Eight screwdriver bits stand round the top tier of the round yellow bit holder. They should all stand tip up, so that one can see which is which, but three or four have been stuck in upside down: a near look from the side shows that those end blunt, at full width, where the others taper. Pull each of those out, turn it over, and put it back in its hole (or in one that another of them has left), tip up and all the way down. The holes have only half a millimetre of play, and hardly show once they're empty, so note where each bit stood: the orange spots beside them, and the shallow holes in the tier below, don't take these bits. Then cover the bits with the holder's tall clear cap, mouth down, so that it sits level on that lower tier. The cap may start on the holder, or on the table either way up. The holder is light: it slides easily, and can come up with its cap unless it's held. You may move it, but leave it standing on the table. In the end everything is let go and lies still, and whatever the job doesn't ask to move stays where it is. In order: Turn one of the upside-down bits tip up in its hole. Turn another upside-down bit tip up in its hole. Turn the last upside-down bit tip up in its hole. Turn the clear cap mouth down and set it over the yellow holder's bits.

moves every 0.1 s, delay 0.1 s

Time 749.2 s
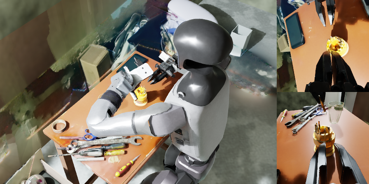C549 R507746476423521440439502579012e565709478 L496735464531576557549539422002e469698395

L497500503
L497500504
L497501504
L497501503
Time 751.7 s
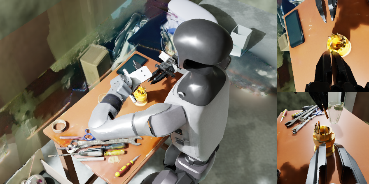C549 R507746476423521440439502579012e565709478 L495739465530575559550540423003e470702395

L502507500
L502506500
L502506500
L502507500
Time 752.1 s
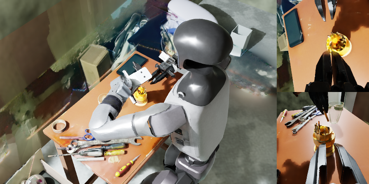C549 R507746476423521440439502579012e565709478 L495740465530575559550540424003e470702395

L502507500
L502506500
L503505500
L503504499
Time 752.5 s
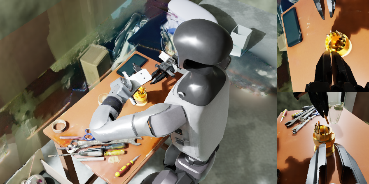C549 R507746476423521440439502579012e565709478 L495742465529575559550540424003e471703394

L503503499
L502503499
L502503499
L502503498
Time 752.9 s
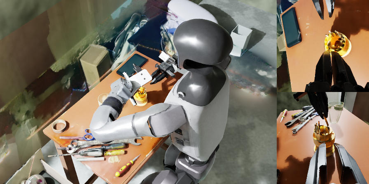C549 R507746476423521440439502579012e565709478 L495743465530575559550541424003e471704394

L502503497
L502503496
L502503495
L502503494
